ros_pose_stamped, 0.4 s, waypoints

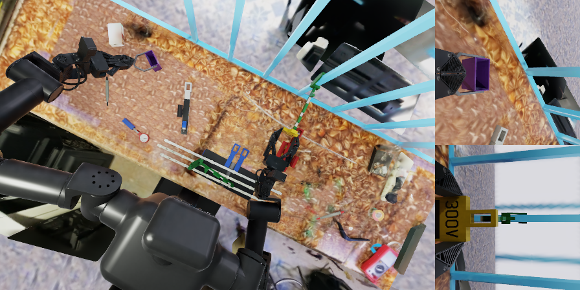R 473 -198 144, 99 8 -9, 8 -100 0, 62. L 392 506 114, 62 -38 -68, -53 -85 -1, 0. Camera 295 32 996, -1 -1 -100, 52 -86 0
right_pose: {position: {x: 0.4727, y: -0.1983, z: 0.1435}, orientation: {x: -0.738, y: -0.027, z: -0.674, w: 0.028}}
right_gripper: {position: 0.0618}
left_pose: {position: {x: 0.3918, y: 0.5057, z: 0.1140}, orientation: {x: 0.881, y: -0.256, z: 0.383, w: 0.107}}
left_gripper: {position: 0.0000}

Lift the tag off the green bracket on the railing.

right_pose: {position: {x: 0.4666, y: -0.2004, z: 0.1435}, orientation: {x: -0.739, y: -0.027, z: -0.672, w: 0.022}}
right_gripper: {position: 0.0201}
left_pose: {position: {x: 0.3909, y: 0.5052, z: 0.1160}, orientation: {x: 0.881, y: -0.256, z: 0.382, w: 0.108}}
